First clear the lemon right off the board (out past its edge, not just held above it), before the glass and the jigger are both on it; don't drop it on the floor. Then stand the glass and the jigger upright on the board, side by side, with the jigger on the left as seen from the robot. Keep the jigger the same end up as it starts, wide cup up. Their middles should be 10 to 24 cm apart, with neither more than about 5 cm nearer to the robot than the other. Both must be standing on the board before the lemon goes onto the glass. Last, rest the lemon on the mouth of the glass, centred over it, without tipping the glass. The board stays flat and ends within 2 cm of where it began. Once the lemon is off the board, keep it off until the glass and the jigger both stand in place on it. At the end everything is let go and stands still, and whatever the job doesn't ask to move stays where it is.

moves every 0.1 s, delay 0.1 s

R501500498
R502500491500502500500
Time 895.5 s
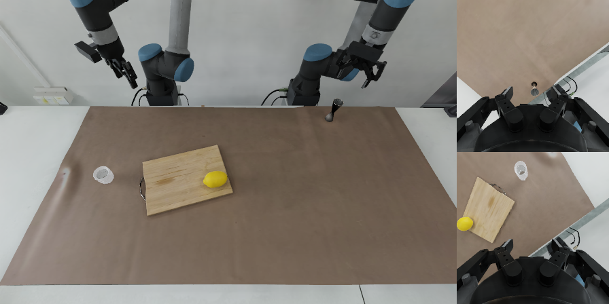C556 R409630414502600501424501564085 L613630416502600501424501565085

R505500481500504500500
R508501471500506500500
R513503462501508500500
R519506453501509501500
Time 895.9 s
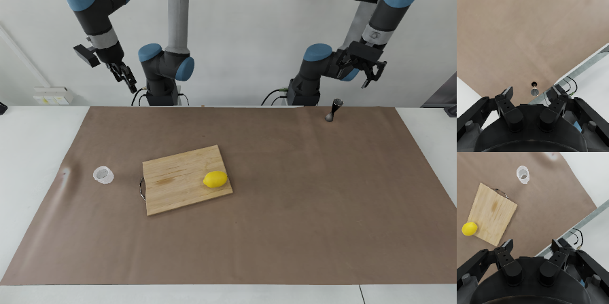C556 R411630406502600500427501569085 L613630416502600501424501565085

R526510446501511501500
R533515441500512501500
R541521439500513500500
R550527438500513500500
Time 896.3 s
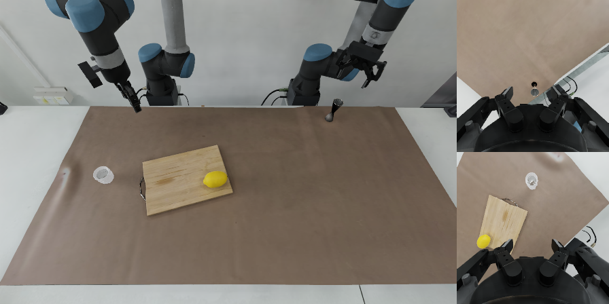C556 R421634386501600501438500578085 L613630416502600501424501565085

R559533439501513500500
R566539442501513501500
R571544448501513501500
R574548455500513501500
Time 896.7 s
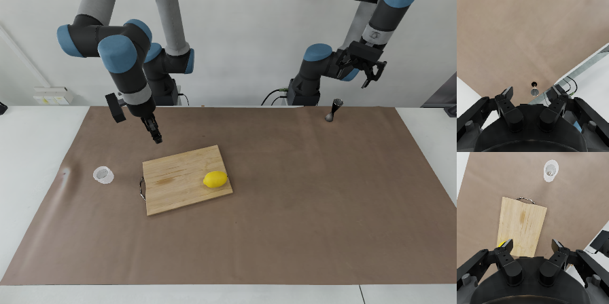C556 R443646364501600501452500587085 L613630416502600501424501565085

R575550463500513500500
R574550470500512500500
R570549479500510500500
R562545486500509501500
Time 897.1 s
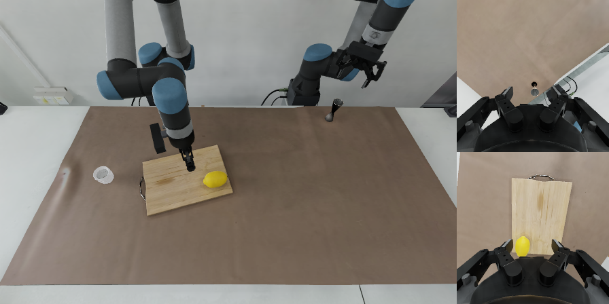C556 R470663350501600500466500594085 L613630416502600501424501565085

R552539492501507501500
R538530495501506501500
R524520498501503500500
R510510500
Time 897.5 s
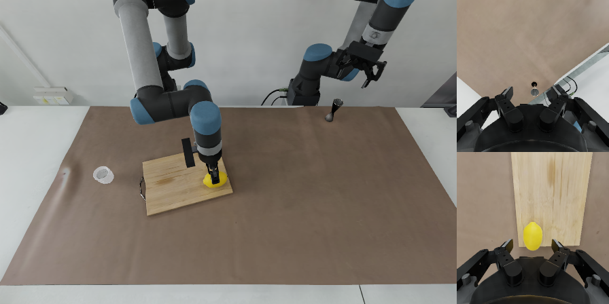C556 R488676347500600500475500597085 L613630416502600501424501565085

R503504501
R500502501
R500502501
R500502501
R500502501
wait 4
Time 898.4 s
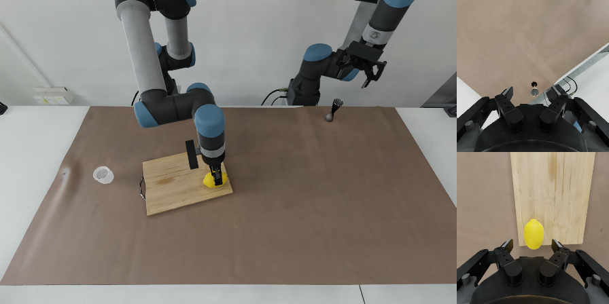C556 R489677347500600500475500597085 L613630416502600501424501565085

R499506502
R498511503
R498515502
R499516500
R500516499
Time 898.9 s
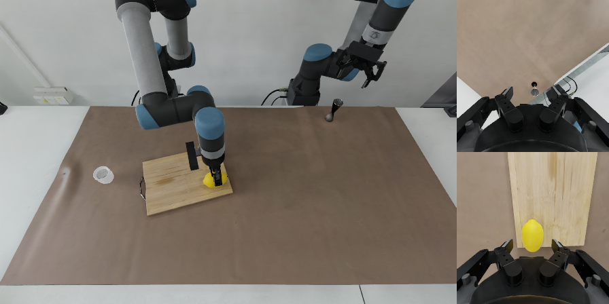C556 R489681347500600500475500597085 L613630416502600501424501565085

R500516500
R499516500
R499517500
R500516499
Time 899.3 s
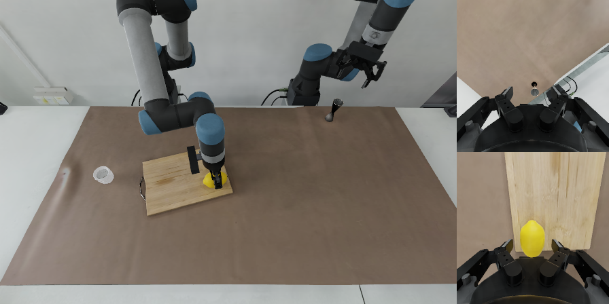C556 R489687348500600501475499597085 L613630416502600501424501565085

R500516499
R500513500500500500494
R499511500500500500494
R499507500499500500486
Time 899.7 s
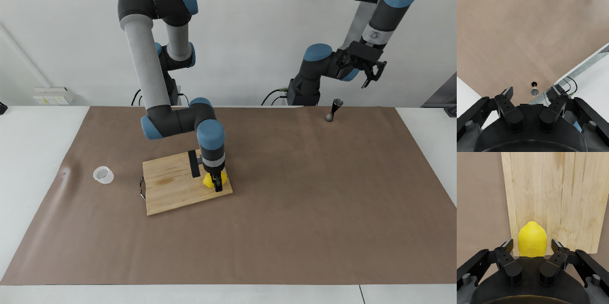C556 R489692347500600501475499597082 L613630416502600501424501565085

R500505500499500500491
R500503500500500500460
R500501499500500500460
R499500499500500500460
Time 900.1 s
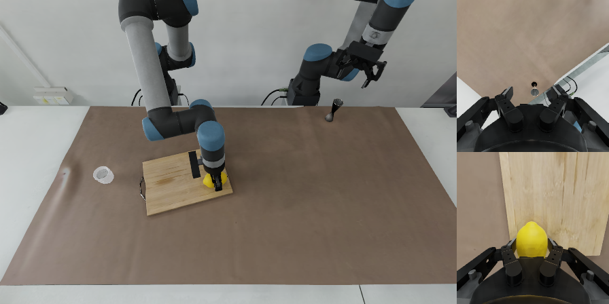C556 R489694348500600500475500597061 L613630416502600501424501565085

R499499499500500500460
R499499499500500500460
R499499499500500500460
R499499499500500500460
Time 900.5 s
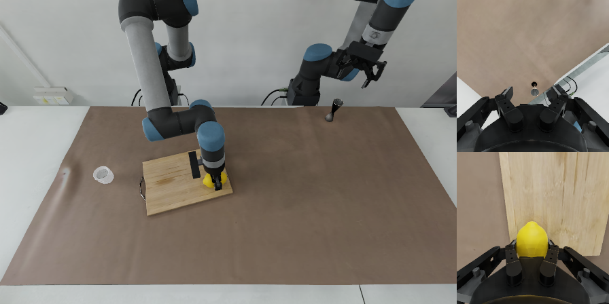C556 R489694348500600500475500597055 L613630416502600501424501565085

hold
hold
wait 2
R500493500
R500487500
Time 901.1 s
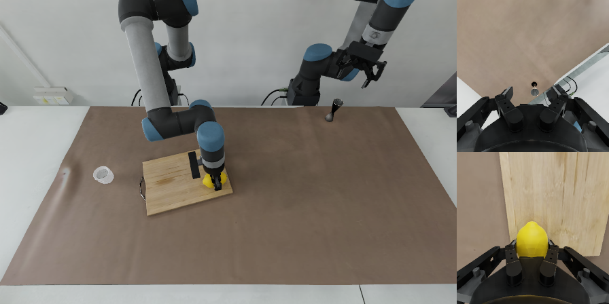C556 R489694348500600501475499597055 L613630416502600501424501565085

R498481499
R496478497
R491477495
R488478494
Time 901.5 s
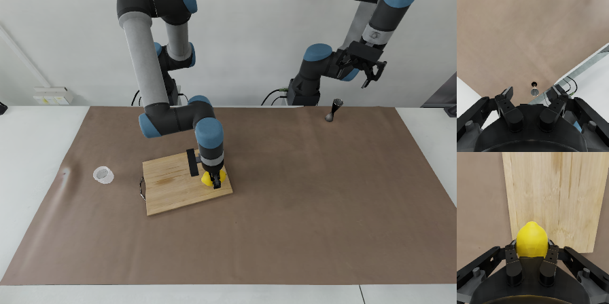C556 R488689347500600501475499597054 L613630416502600501424501565085

R491485496
R496491498
R500495499
R500496500
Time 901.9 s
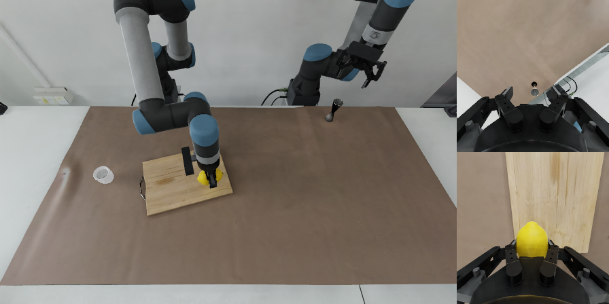C556 R485685346500600501475499597054 L613630416502600501424501565085

R501497500
hold
hold
hold
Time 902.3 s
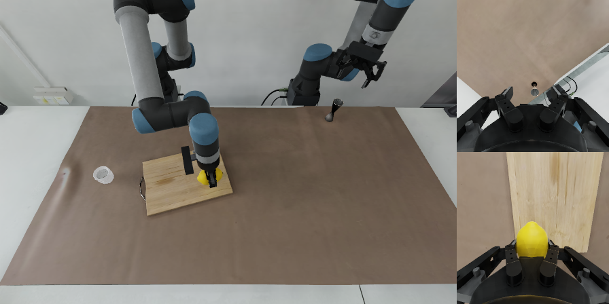C556 R485684346500600501475499597054 L613630416502600501424501565085

hold
R490501493
R463504475
R425507453
R388512439
R362515438
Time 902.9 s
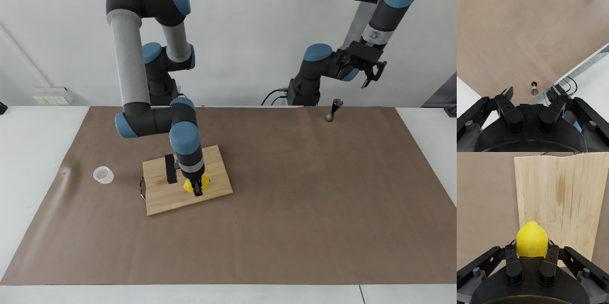C556 R468685335500600500475500597054 L613630416502600501424501565085

R406513462
R403513471
R397514476
R375516476
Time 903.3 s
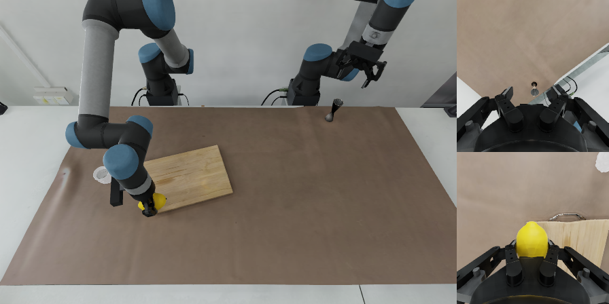C556 R429688319500600500475500597054 L613630416502600501424501565085

R418512488
R462508496
R491506499
R500506501
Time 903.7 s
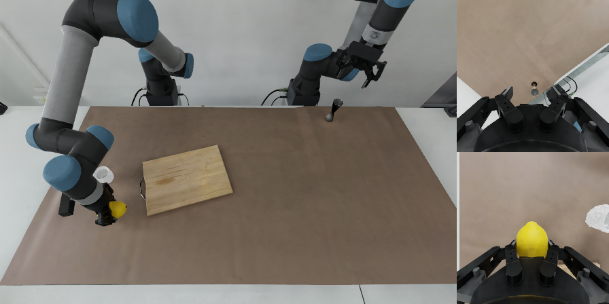C556 R401690314500600500475500597054 L613630416502600501424501565085

R500506501
R500506501
R500504501
R500502500
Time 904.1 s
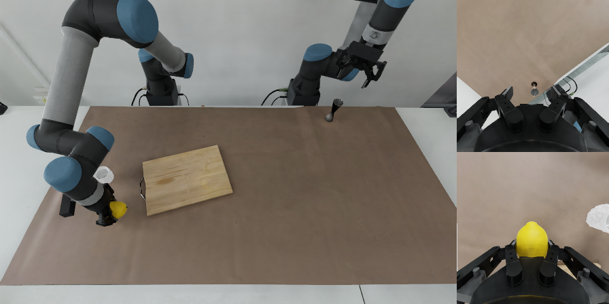C556 R401691314500600500475500597054 L613630416502600501424501565085

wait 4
R500505500
R500510500
R500514500
R500514501
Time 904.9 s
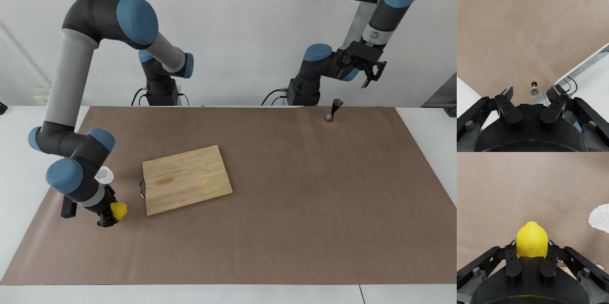C556 R401693314500600500475500597054 L613630416502600501424501565085

R500511501
R500508501
R500505500
R500504500
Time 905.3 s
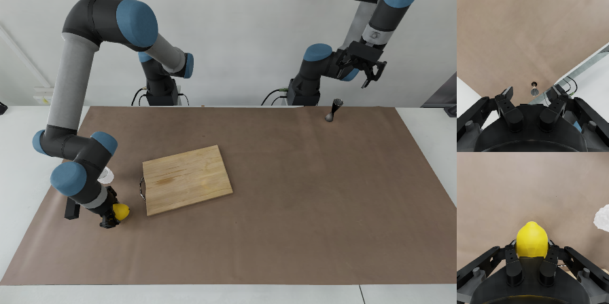C556 R401697314500600500475500597054 L613630416502600501424501565085

R500502500500500500531
R500501500500500500531
R500500500500500500531
R500500500500500500522
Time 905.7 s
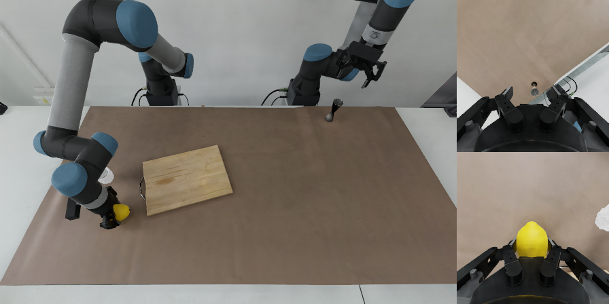C556 R401698314500600501475500597069 L613630416502600501424501565085

R500500500500500500510
hold
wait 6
R500490500
R500480500
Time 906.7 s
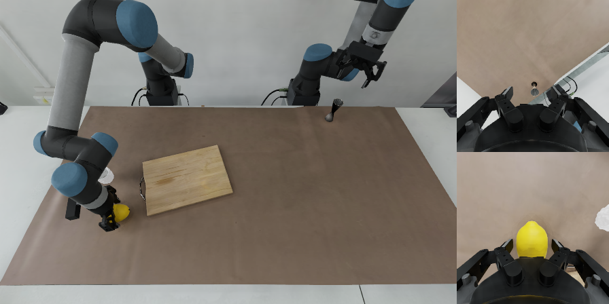C556 R401697314500600501475499597085 L613630416502600501424501565085

R500466500
R499458500
R495455506
R491458513
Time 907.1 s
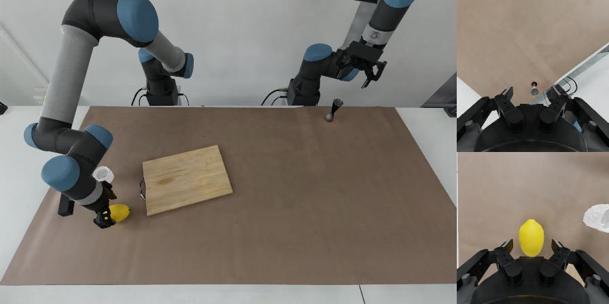C556 R401687315500600501475499597085 L613630416502600501424501565085

R492473511
R496486505
R499495500
R499495500
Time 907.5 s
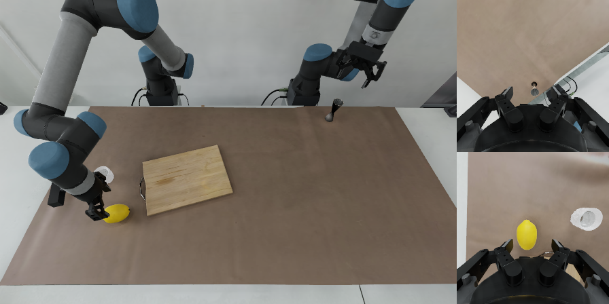C556 R399680318500600501475499597085 L613630416502600501424501565085

R500497500
R500498500
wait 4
R494500507
R478501525
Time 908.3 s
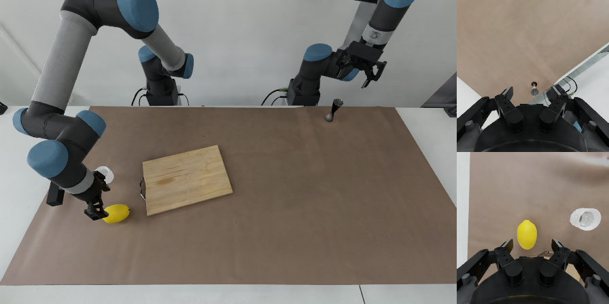C556 R399679318500600501475499597085 L613630416502600501424501565085

R460503549
R450506569
R453508578
R463508572
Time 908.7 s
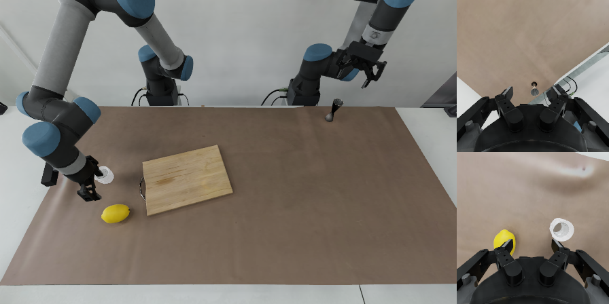C556 R385680337500600501475499597085 L613630416502600501424501565085

R478506550
R490503523
R498501505
hold
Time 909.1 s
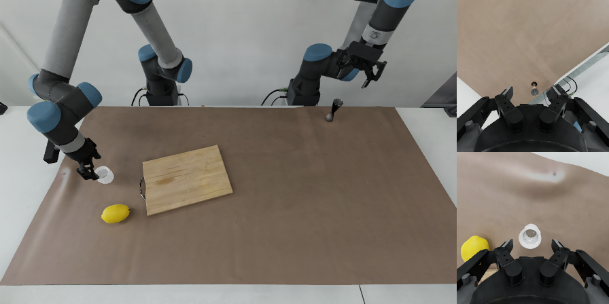C556 R377682353500600501475499597085 L613630416502600501424501565085

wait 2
L503508504
L512529515
L523556530
L531576543499500501500
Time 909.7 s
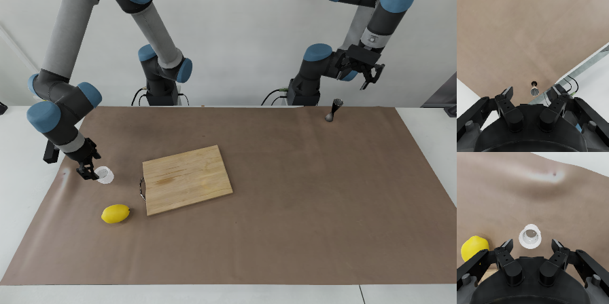C556 R377682353500600500475500597085 L615636419502600501424501565085

L532583548
L528574545499500502500
L518551531
L508523515
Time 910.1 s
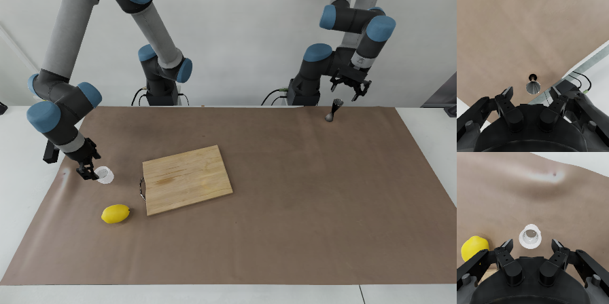C556 R377682353500600500475500597085 L626664435501600500424500565085

L502505503
hold
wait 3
R502505497 L500504500
R503510495 L500509500
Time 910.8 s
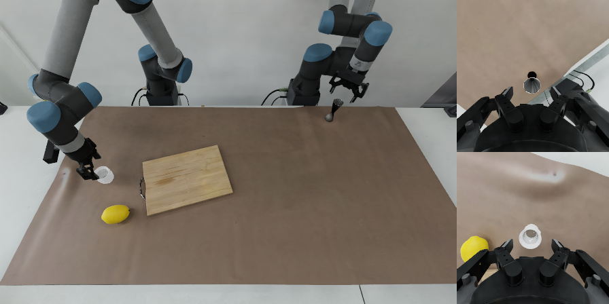C556 R377682353500600500475500597085 L627668438500600500424500565085

R503515495 L500513501
R501516498 L500514500
R501516500 L500514500
R501517501 L500514500
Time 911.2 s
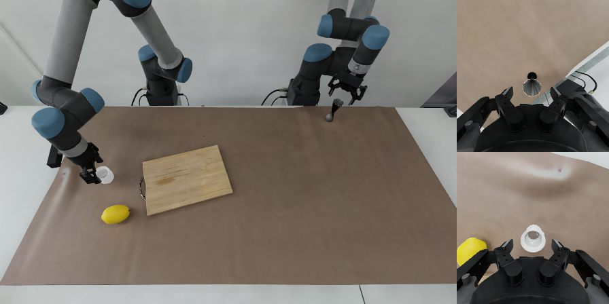C556 R378687352500600500475500597085 L627672438500600500424500565085

R501517501 L500514501
R500518502 L500514501
R501515502500500500494 L500512501500500500487
R501512502500500500494 L500511501500500500487
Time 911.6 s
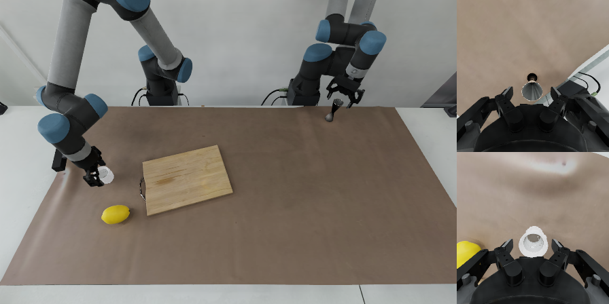C556 R378693351500600500475500597084 L627677438500600500424500565085

R501508501500500500486 L500508501500500500473
R500507502500500500491 L500507501501500500485
R500504502501500500460 L500504501501500500460
R501503502501500499460 L500503501501500500460
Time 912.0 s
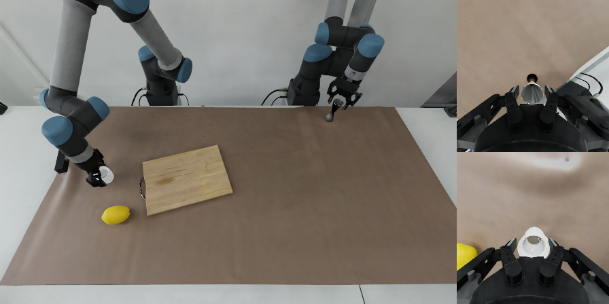C556 R378695351500600500475500597068 L627679438500600500424500565058

R501501502501500499460 L500501501500500500460
R501502502500500500460 L500501501500500500460
R500501502500500500460 L500501501500500500464
R500501501500500500460 L500501500500500500464
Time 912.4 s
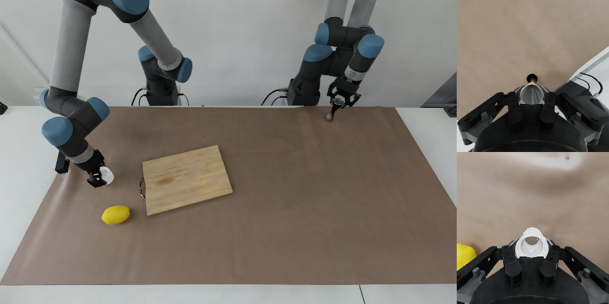C556 R378696352500600500475500597055 L627679438500600500424500565036

L500501500500500500464
hold
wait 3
R500494501 L500494500
R500488501 L500488500
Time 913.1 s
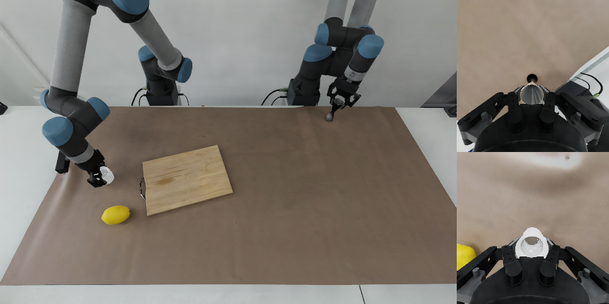C556 R378696352500600500475500597055 L627679438500600500424500565036

R502481500 L497481499
R504477499 L495479497
R509477499 L491479494
R513478500 L488481493
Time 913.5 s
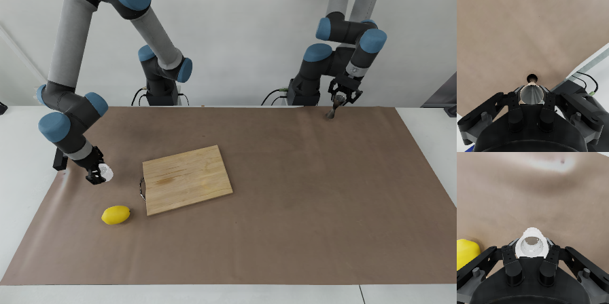C556 R380690352500600501475499597055 L626673437500600500424500564036

R509486499 L490488495
R504491499 L495493497
R499496498 L500498499
R499496498 L500498499
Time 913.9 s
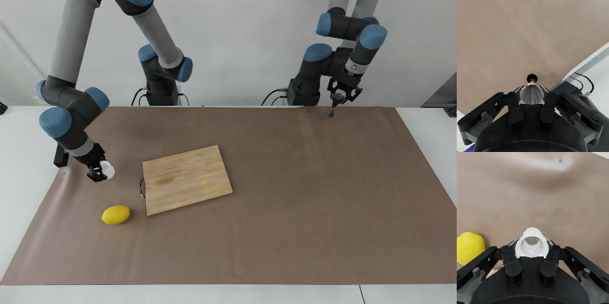C556 R382687353500600501475499597055 L623670436500600500424500565036

R499496498
R500497498
R500497499
R500498499
hold
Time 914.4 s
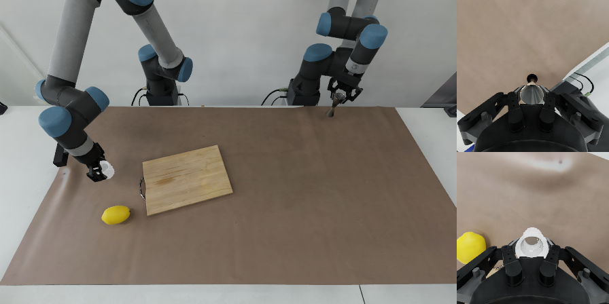C556 R382686353500600500475500597055 L623670436500600500424500565036

hold
hold
L498497497
L492491488
L482482475
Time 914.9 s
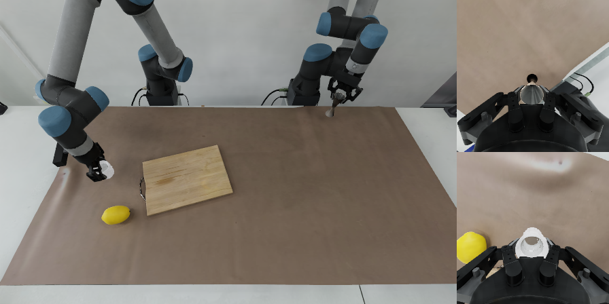C556 R382686353500600500475500597055 L623669435500600500424500565036

L471474461
L459469449
L447466438
L434467430
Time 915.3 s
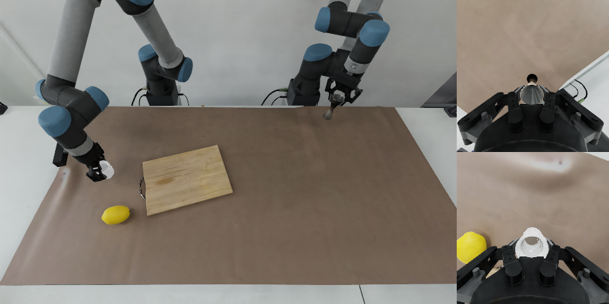C556 R382686353500600500475500597055 L611659420500600500424500565036

L421470425
L408477424
L396484425
L385494430
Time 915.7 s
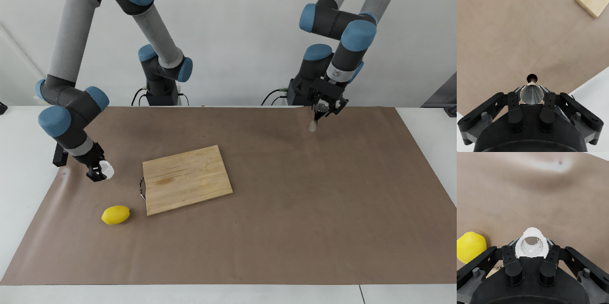C556 R382686353500600500475500597055 L582648393500600500424500565035

L377504437
L373514447
L372524457
L376531469
